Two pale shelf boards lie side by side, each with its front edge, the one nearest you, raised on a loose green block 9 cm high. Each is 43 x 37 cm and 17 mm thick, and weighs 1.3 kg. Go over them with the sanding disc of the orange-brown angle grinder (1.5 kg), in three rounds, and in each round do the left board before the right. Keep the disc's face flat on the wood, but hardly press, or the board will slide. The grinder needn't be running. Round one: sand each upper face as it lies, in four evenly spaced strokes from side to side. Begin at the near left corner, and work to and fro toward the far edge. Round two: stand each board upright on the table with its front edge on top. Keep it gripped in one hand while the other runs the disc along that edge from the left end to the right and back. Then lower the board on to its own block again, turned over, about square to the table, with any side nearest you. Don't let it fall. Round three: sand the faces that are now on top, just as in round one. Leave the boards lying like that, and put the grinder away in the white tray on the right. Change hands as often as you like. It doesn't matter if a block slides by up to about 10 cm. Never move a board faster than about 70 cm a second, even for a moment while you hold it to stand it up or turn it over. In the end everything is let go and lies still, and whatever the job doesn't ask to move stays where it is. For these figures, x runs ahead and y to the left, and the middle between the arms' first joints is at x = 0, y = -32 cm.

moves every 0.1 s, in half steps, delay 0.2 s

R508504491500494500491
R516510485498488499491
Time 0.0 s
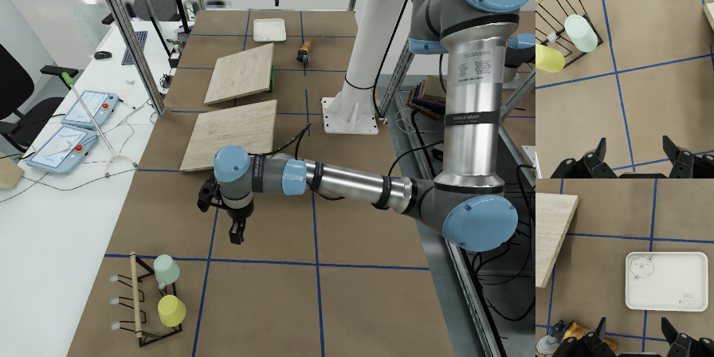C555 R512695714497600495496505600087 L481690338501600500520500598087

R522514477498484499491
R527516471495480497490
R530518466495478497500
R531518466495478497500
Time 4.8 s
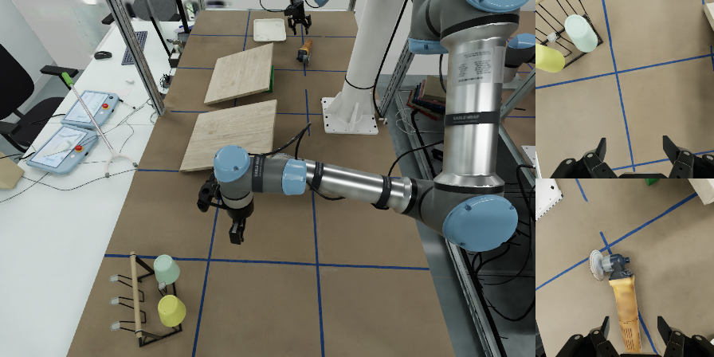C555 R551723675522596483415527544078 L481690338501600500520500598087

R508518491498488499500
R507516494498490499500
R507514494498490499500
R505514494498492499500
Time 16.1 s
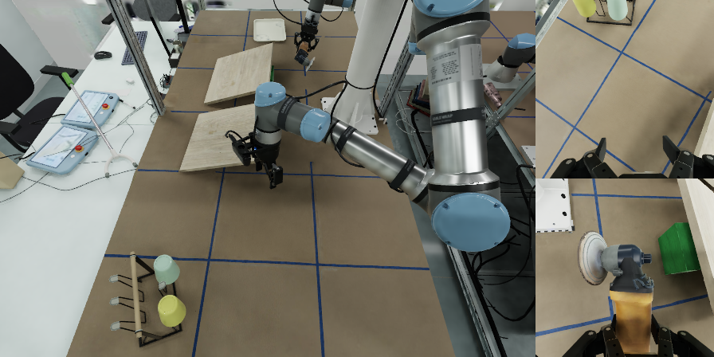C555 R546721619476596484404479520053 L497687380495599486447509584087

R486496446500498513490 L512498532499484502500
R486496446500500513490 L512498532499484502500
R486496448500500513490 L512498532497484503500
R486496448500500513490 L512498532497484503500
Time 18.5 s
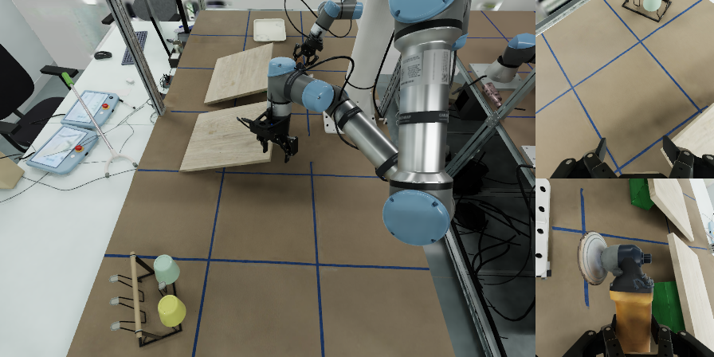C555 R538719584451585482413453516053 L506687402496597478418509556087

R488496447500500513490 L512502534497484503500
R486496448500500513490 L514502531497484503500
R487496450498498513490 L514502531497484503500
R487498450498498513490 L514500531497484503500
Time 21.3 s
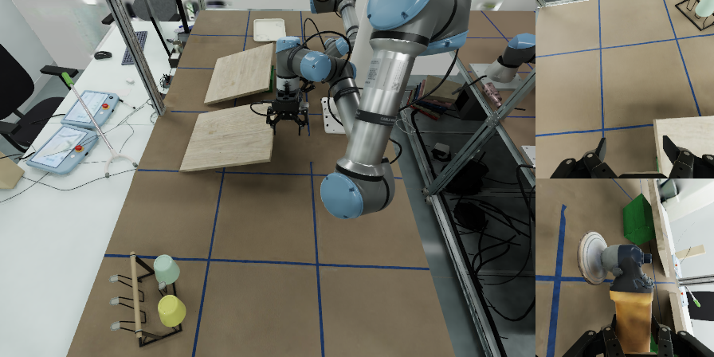C555 R529730548424561478436424511053 L517689431502595470401505509087

R498524486498500509490 L517504543497478503500
R498522488498500507490 L516502541497478503500
R499520490498500507490 L516502539497480503500
R500514492 L511502530497484503500
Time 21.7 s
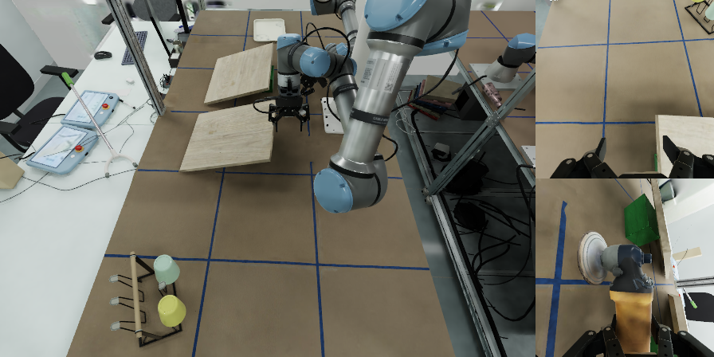C555 R529733547423559478438422510053 L519690435504595469400504501087

R500512494 L511502528499486502500
R500510494 L510502526499488502500
R501510496 L510502526499488502500
R501510496499500504490 L509502524499488502500
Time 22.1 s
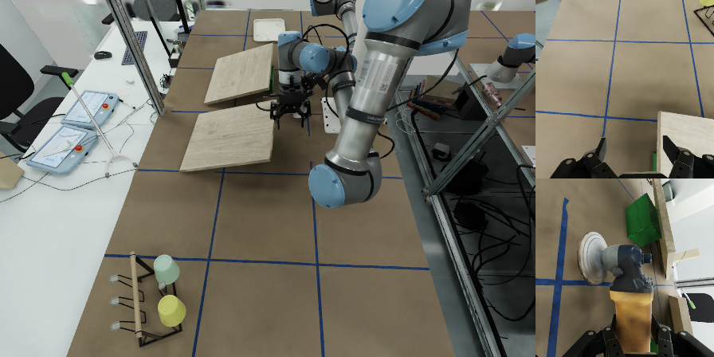C555 R529735547422558477439421510053 L521690439505595468400503494087

R501510496 L509502522499488502500
R501508496 L508502520498490501500
R499508496 L508502519498490501500
R499506496 L508502519498492501500
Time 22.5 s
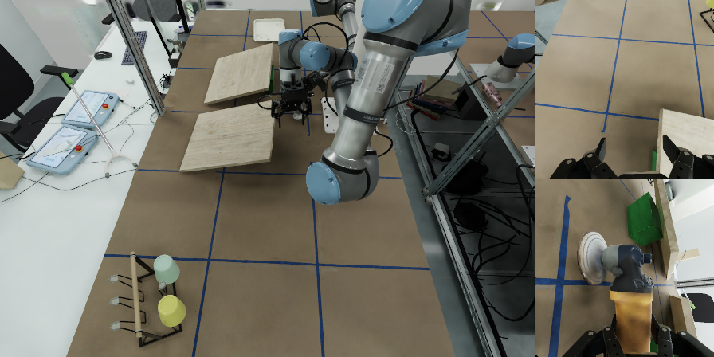C555 R529736547421557477440421510053 L522690442505595468401502489087

R499504496 L507502517498492501500
R499504496 L507502515498492501500
R499502496 L504502513498494501500
R499502498 L503502511
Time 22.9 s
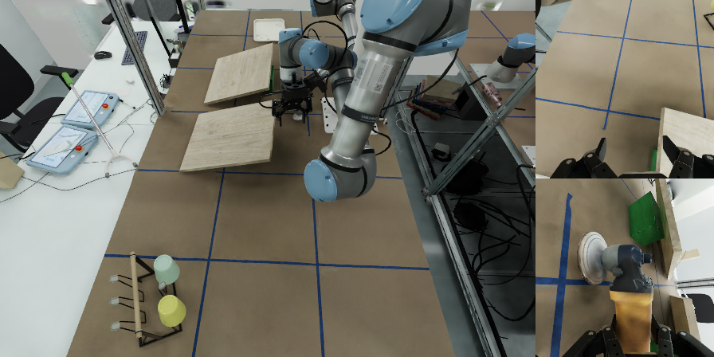C555 R529738547421557477440421510053 L523690444506594468401502485087

R499502498 L503502511498496501500
L505502511500496500500
R499502496 L505502509500496500500
L503500510501496502500
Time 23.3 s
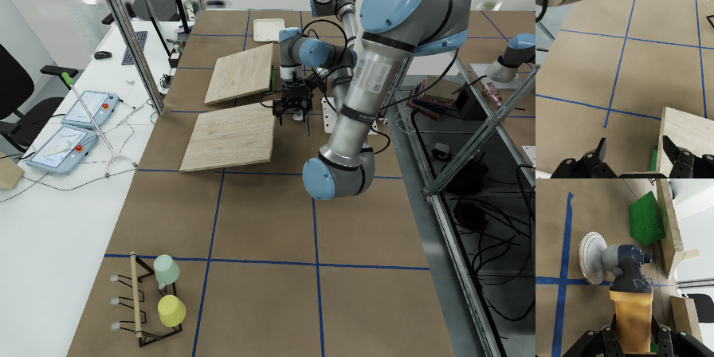C555 R529738547421557477440421510053 L523690445507594467401501483087

R499500496 L505500509500496500500
R499500496 L505500509500496500500
R499500496 L505500509498496501500
R499500498 L505502509
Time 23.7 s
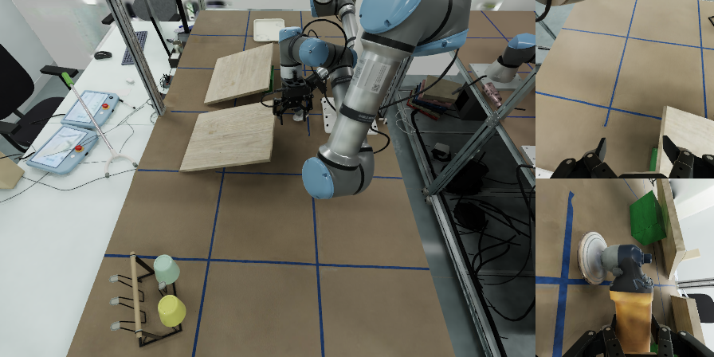C555 R529739546421557477440421510053 L523690446507594467402501482087

R499502498 L503502510498496501500
L502502508498496501500
R499502498 L502502508
R500502500 L502500506
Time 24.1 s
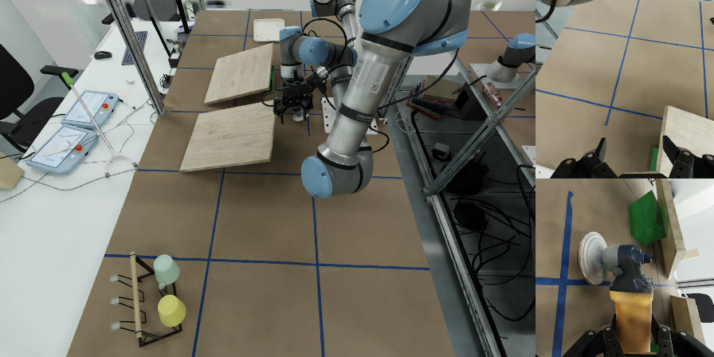C555 R529739546421556477440420510053 L524691447507594467402501480087

L501500504
hold
hold
hold
